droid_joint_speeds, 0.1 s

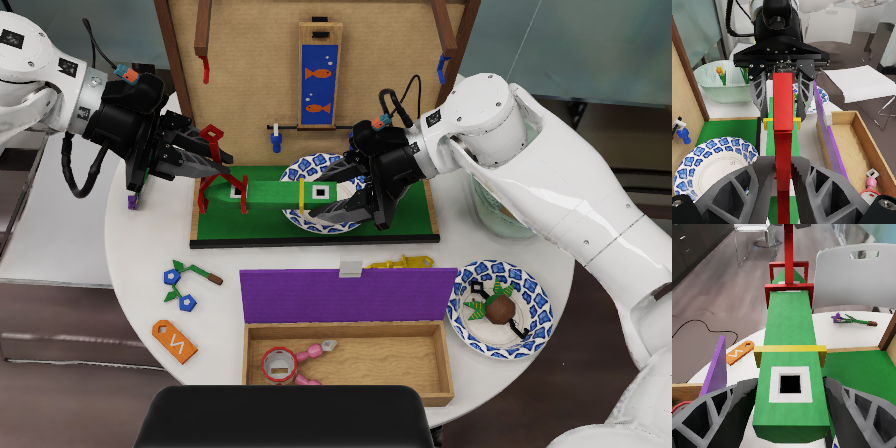R joints -31 -42 29 -89 40 23 61, 438 -39 223, 3 86 -52, 100 -4 -2, 35. L joints -17 -34 29 -85 -74 1 -59, 444 80 292, -4 -87 -49, -100 3 1, 6. Camera 3 -3 847, 53 -8 -84, -6 -100 6

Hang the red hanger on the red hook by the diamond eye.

[0.00, -0.21, -0.03, -0.04, -0.05, 0.09, -0.21, 1.00, 0.00, 0.00, 0.00, 0.00, 0.00, 0.00, 0.00, 1.00]
